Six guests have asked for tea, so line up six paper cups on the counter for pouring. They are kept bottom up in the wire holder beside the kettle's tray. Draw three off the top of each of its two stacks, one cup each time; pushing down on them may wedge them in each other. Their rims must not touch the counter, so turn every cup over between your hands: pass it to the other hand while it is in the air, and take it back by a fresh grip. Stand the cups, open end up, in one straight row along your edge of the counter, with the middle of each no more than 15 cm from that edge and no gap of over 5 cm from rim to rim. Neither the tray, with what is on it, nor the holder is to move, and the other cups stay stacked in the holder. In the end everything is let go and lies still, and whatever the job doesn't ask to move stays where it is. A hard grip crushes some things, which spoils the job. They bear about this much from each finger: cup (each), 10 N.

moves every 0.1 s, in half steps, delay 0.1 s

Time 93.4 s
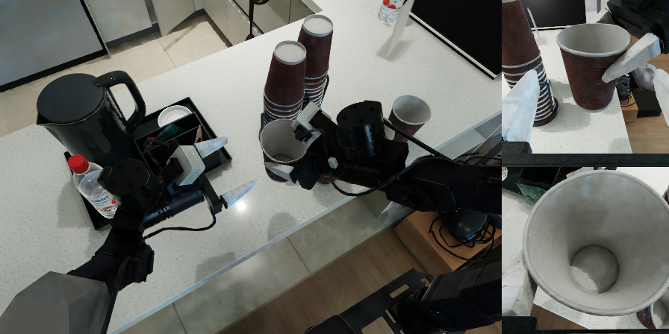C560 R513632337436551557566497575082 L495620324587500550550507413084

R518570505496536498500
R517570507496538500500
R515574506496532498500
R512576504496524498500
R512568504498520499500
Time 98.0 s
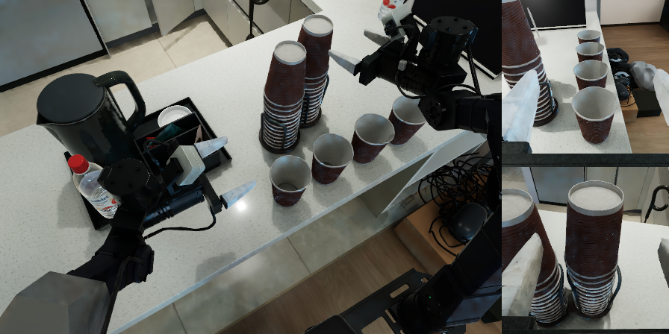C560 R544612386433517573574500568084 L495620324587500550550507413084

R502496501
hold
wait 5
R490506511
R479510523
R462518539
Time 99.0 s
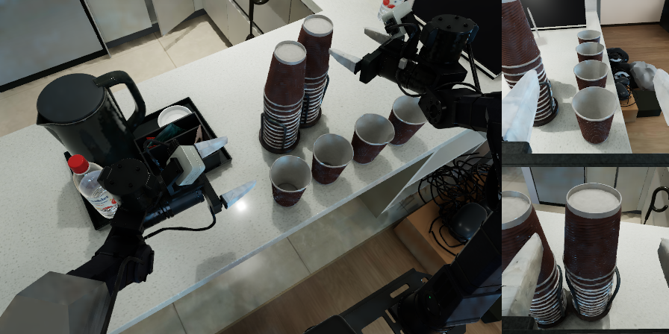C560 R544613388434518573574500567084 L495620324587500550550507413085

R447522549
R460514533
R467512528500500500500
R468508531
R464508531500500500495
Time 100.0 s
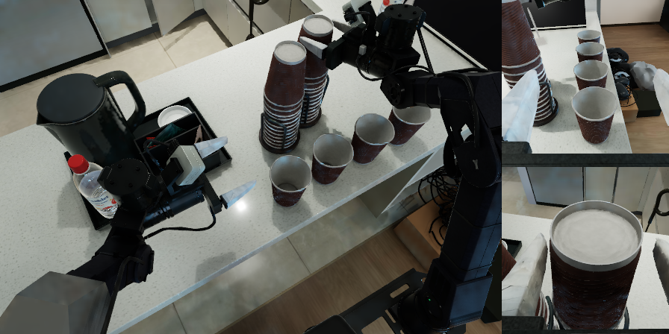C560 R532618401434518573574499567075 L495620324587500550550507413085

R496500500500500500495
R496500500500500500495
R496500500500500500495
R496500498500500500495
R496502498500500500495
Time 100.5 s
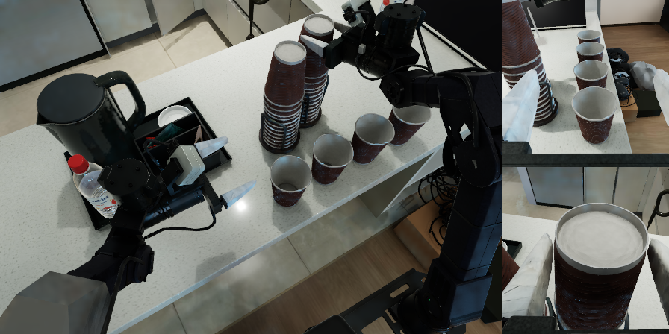C560 R532617401434518573574499567067 L495620324587500550550507413085

hold
hold
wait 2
R500490500
R500480500
R500456500
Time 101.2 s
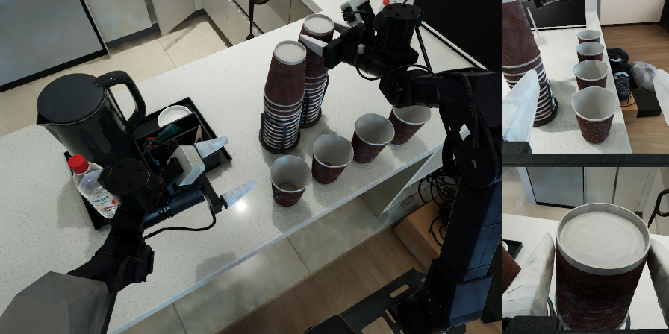C560 R531617401434519573574500567065 L495620324587500550550507413085

R500428500
R502400501
R502388501
R502388501
R502392501
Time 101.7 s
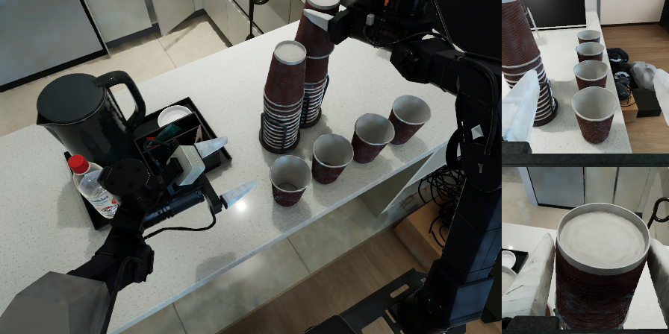C560 R531601401434520573574500567065 L495620324587500550550507413085

R502412501
R504436502
R504470502
R501490503
hold
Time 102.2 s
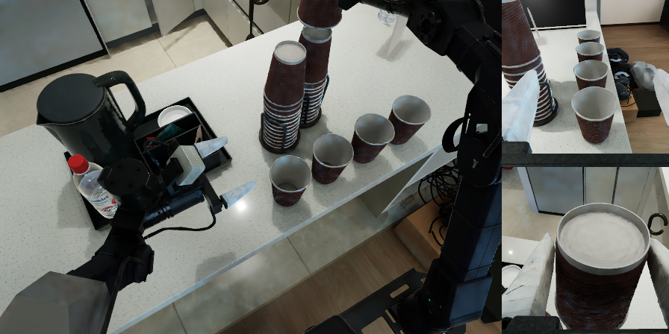C560 R531585401434518573574499567065 L495620324587500550550507413085

hold
hold
R503496499
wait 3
R496500487500498500500 L500500500521500511500
R489500474500494500500 L500500500543500525500
R480498451500488500500 L500500500570500539500
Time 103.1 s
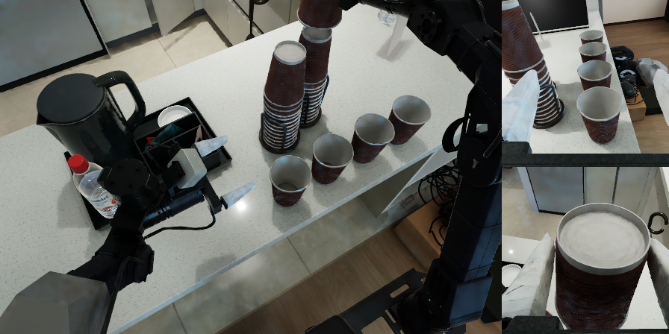C560 R531586400434519572574500568065 L495620324587500550548525416085

R470494432502482501500 L500502500589500551500
R468494423502480501500 L496502503580498546500
R468496423500480500500 L496502503566498539500
R469500425501482498500 L496502503562500537500
R478500450501488498500 L496502503536500521500
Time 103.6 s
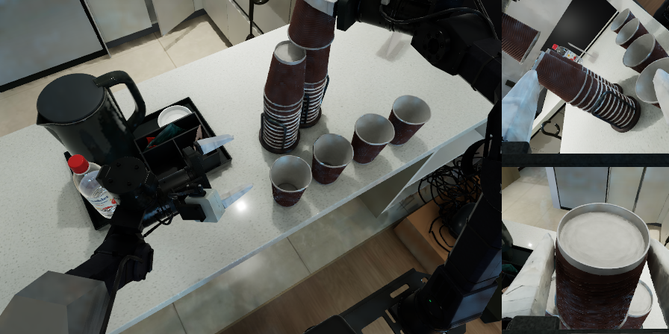C560 R524585384424518562563500578065 L496620323587500549524588458085

R478498450500488500500 L495500504537500519500
R475500440502484501500 L496502503554498530500
R467500424502480501500 L498502504561498534500
R479496449503488499500 L498502504536500521500
R479498449501488498500 L498500504536498521500
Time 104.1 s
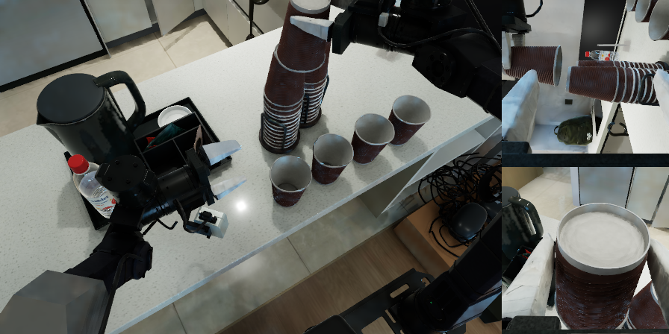C560 R519585372417518554554500584065 L496620323587499549504600494085

R475502440498484499500 L496502503554498530500
R467506424498480499500 L496502503562498537500
R479500449500486500500 L496500503536500521500
R482516452493486496500 L496498503540500523500
R479532446486482493500 L496498503563498535500
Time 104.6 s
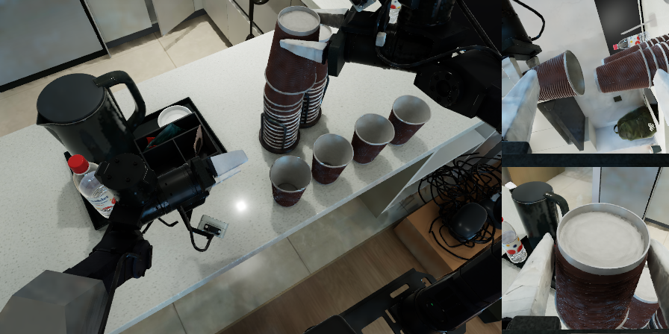C560 R514585359412519544544501590065 L496620323587500549480591536085

R476538442483482493500 L497500501561498534500
R481544450480482492500 L497498501551498529500
R484558453472482488500 L499500502549498528500
R488544471480488492500 L500500500527500517500
R487546473480488492500 L500500500506500505500
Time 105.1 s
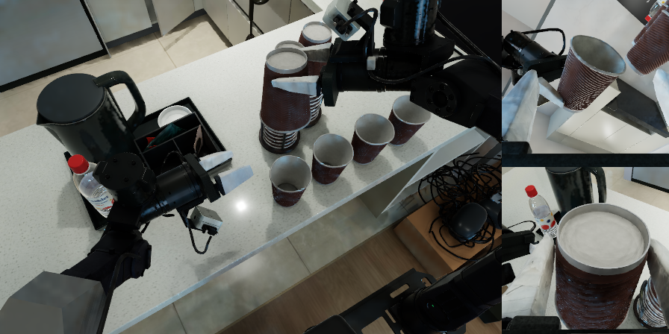C560 R510596347409532526532515594065 L495620324587499549459555573085

R485558468474484489500
R481570459467482485500
R477572458467482485500
R482546470480488492500
R468532470488492494500
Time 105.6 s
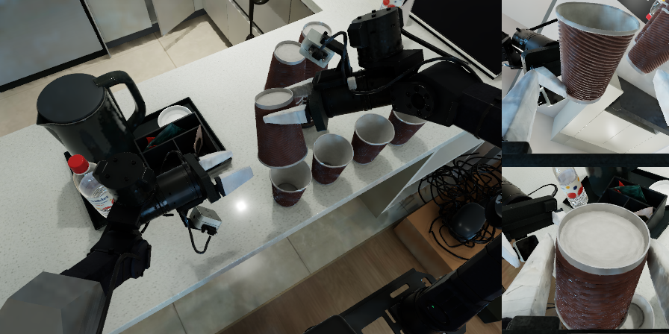C560 R506609339410544506523533592065 L495620324587500549459555573085

R454526463489492494500
R446524456489490494500
R464520470493494496500
R468510479 L500500500500500500495
R469504482 L500500500500500500495
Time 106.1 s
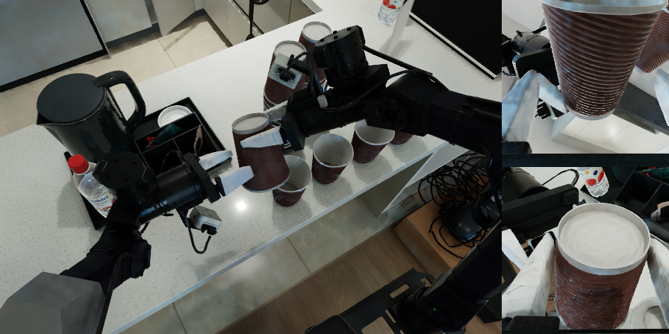C560 R497613332412547499520539590065 L495620324587500549459555573084

R470502480
R474504484
R481504488
R482504491
R484502492
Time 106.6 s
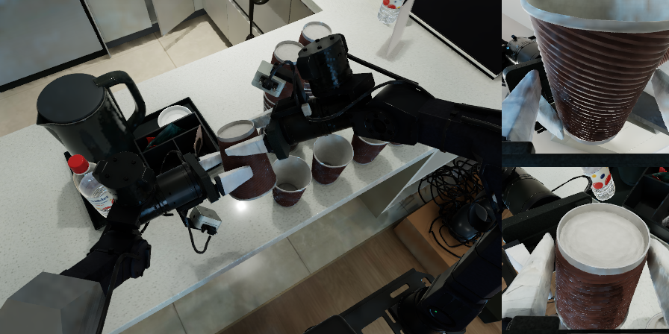C560 R491613329412547499520539590065 L495620324587500549459555573082

R484502492
R484502492
R488502494
R493500496
hold
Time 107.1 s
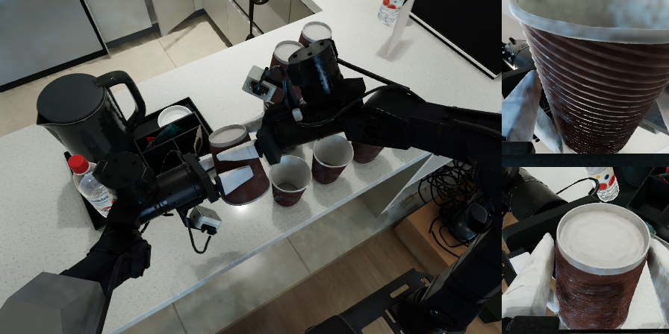C560 R489613327412547499519539590065 L495620324587500549459555573082

hold
hold
L500500500500500500495
L500500500500500500495
L500500500500500500495
L500500500500500500495
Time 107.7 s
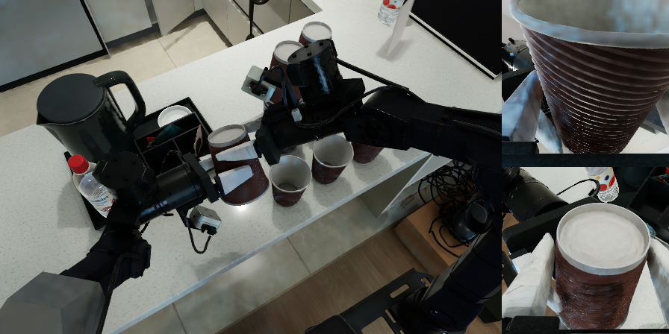C560 R488613327412547499519539590065 L495620324587500549459555573079

L500500500500500500495
L500500500500500500495
L500500500500500500495
hold
hold
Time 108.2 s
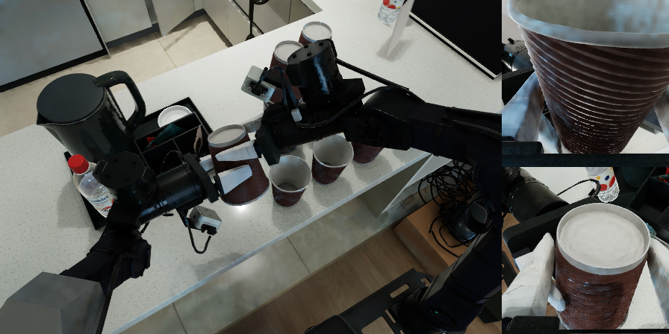C560 R488613327412547499519539590065 L495620324587500550459555573075

R500500500498500499520 L500500500500500500508
R502498501500500500520
R515488501504500500512
R527478500508500497500
R538468497513498498515 L500500500480500487500
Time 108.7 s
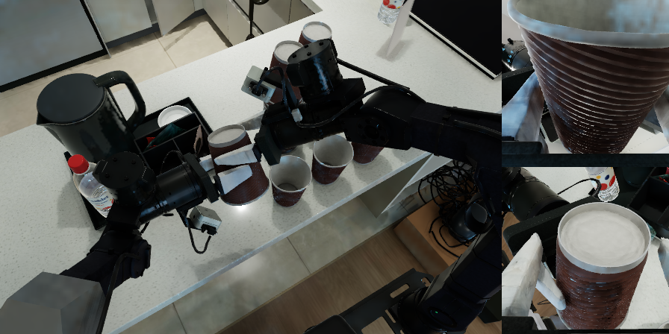C560 R490612326412548499519537591084 L495620324587500550459555573075

R542462502514498498515 L500500500458500476500
R540468496519498499509 L500502500430500461500
R537472490524498497500 L500502500410500448500
R532480483529498497500 L499502502404500446500
R526486480527496496500 L499506502411500449500
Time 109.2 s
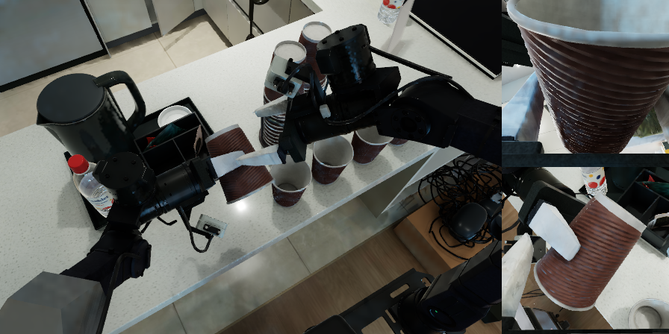C560 R498606326413549505518521596098 L495619323587500550484594529075

R517494484518496496500 L499506502444500469500
R511496483515498497500 L497506501448500471500
R509500482516498495500 L497504501435500464500
R507500481515496497500 L497504501439500466500
R508496484517496498500 L500504500430500461500
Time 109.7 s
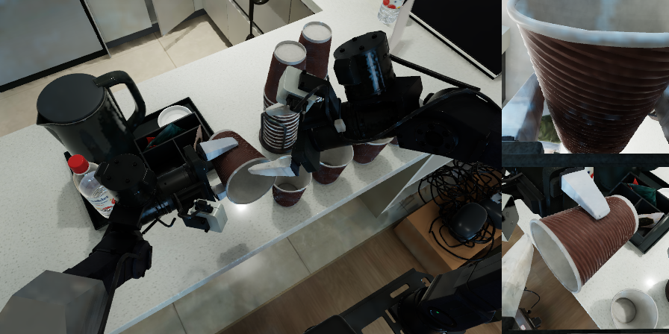C560 R501604322415551513517503599098 L495619324587499550521591465075

R508500484517496498500 L500506500415500451500
R505498487512498499500 L500504500442500468500
R504500488510498498500 L500504500441500467500
R506500489510498498500 L500504500415500451500
R505500491505498498500 L500504500425500459500
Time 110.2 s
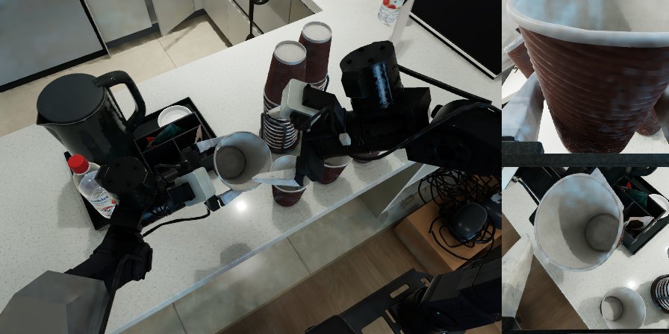C560 R502605320416551517515492598098 L495620324587499550547534419075

R503498495 L503502499444500469500
L504500497471500483500
L504502497493500496500
hold
hold
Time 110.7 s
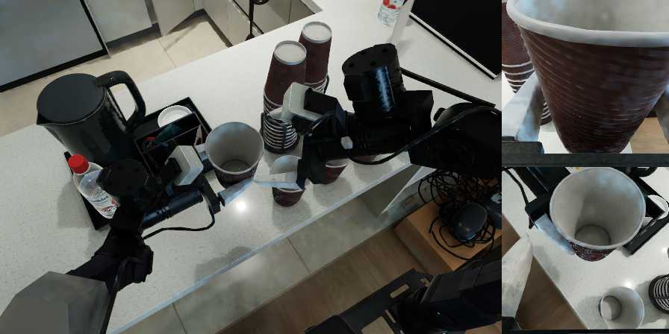C560 R503604320415551517515491598098 L495620324587499550550506414075

hold
hold
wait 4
R492512503
R483522507497500501500
R466540509
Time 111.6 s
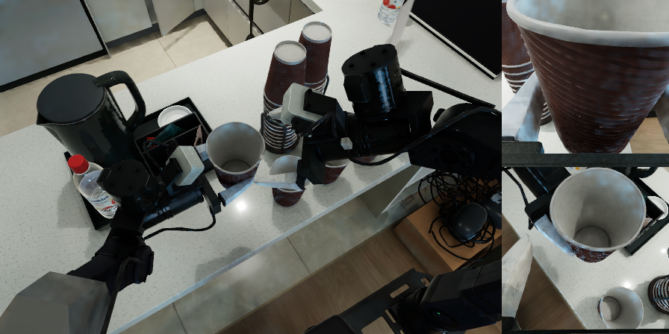C560 R502605320415550518515490598098 L495620324587499550550507414075

R451554513
R451550508496498498500
R458540507
R472524506497500501495
R482514504497500501495
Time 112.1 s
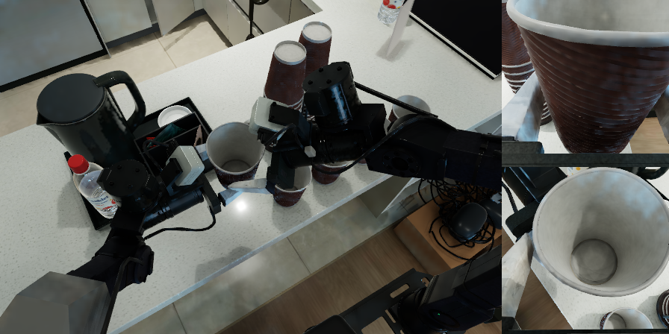C560 R492613322415550516514491599097 L495620324587500550550507414075

R493508501498500499495
R496506500498500499495
R497504501498502499495
R499504502498502499495
R499502502498500499495
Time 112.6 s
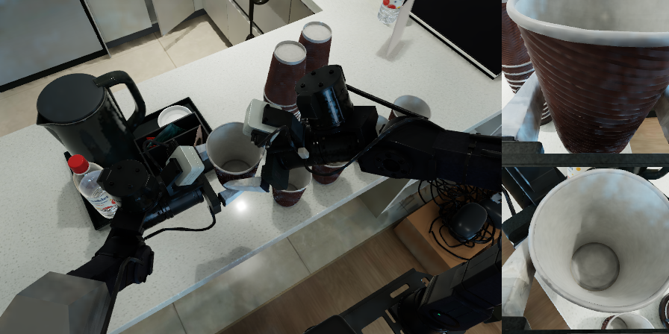C560 R491614322415550516514492599089 L495620324587500550550507414075

R497502501499500502495
R500502500500500500495
R500502500498500499495
R500502500498500499495
R501504498
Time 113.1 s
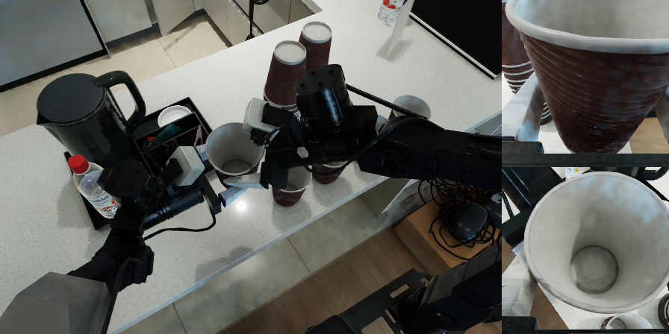C560 R491614322415550517515492599082 L495620324587500550550506414075

hold
hold
R500500500500500500508 L498500499500500500514
R502500501 L496500498500500500511
L480500490500500500507
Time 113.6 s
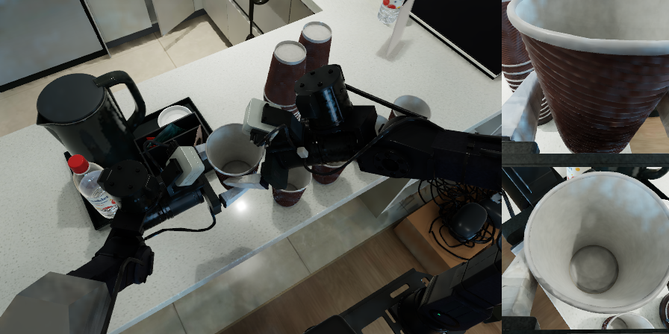C560 R491614322415550516514492599082 L495620324587500550550506414082

L465498480
R509504505500504500500 L451498477
R515508510499508502500 L445496476
R520520513499516502500 L448500475
R525526517500524500500 L449500476
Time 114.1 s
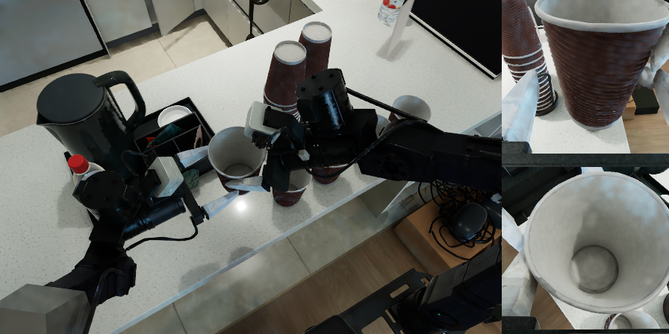C560 R493617323416550519519494598082 L486620318587500550549507413085

R519544512500530500500 L456500477
R511552508499536502500 L458500481
R502562496497534501500 L463500481
R497566494498534499500 L466500482
R493568492498534499500 L470500484
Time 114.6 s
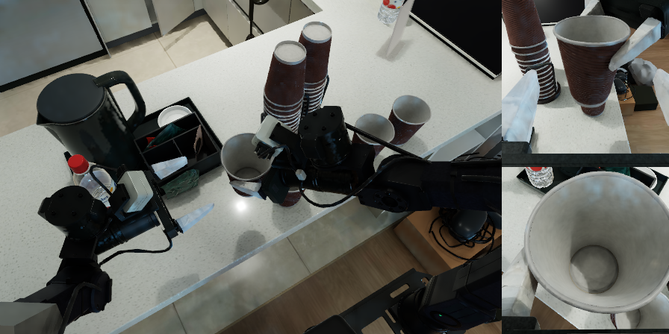C560 R496627326424550542546495589082 L478621314587500550550507413085

R493572492496534498500 L472500488
R493568492496532500500 L476500490
R492564494496530498500 L480500492
R494560495498530499500 L484500492
R494556495498528499500 L488500494
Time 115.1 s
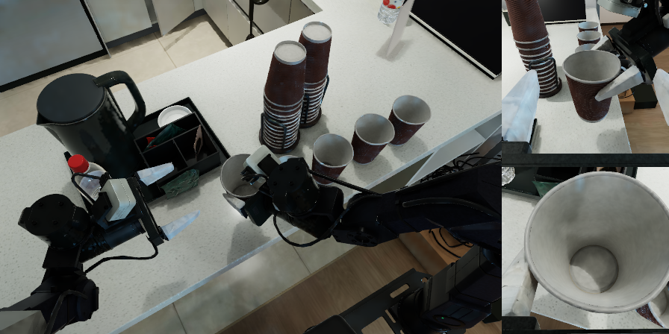C560 R495642326440551562571498570082 L473621311587500550550507414085

R494552495498524499500 L491500495
R493548496498522499500 L495498497
R495544497498518499500
R496540498501514498500
R496534498500510500500
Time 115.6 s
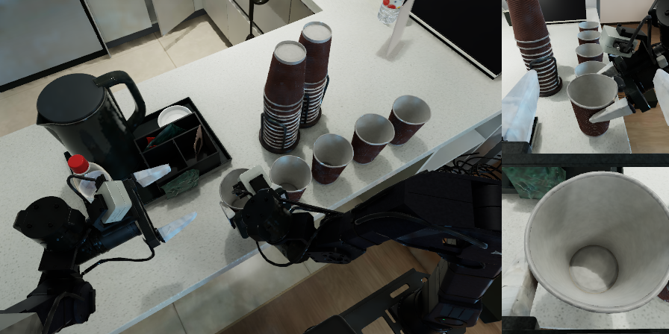C560 R494655325455553572584500554082 L472621310587500550550507414085

R499530497500508500500
R500518500
R500514500
R500512500
R500514500500504500500
